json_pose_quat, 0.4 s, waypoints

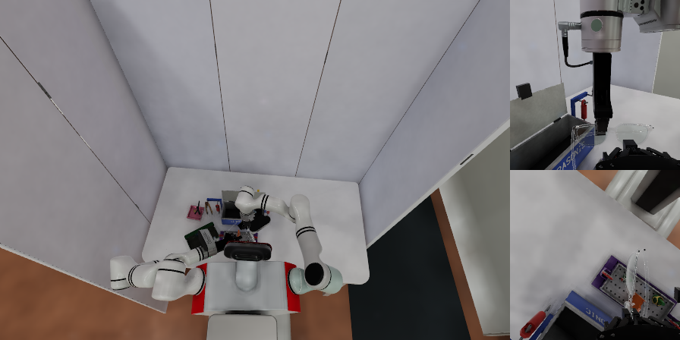R 315 6 149, 0 0 -100, -55 84 0, 4. L 254 37 164, 46 -82 -34, -87 -49 1, 0. Camera -186 -14 1447, 54 -1 -84, 0 -100 1
{"right": {"position": [0.315, 0.006, 0.149], "rotation": [0.002, 0.287, -0.958, 0.001], "gripper": 0.004}, "left": {"position": [0.254, 0.037, 0.164], "rotation": [0.292, 0.710, -0.410, 0.492], "gripper": 0.000}}

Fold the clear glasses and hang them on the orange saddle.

{"right": {"position": [0.315, 0.006, 0.150], "gripper": 0.000}, "left": {"position": [0.295, 0.077, 0.194], "rotation": [0.291, 0.707, -0.412, 0.496]}}
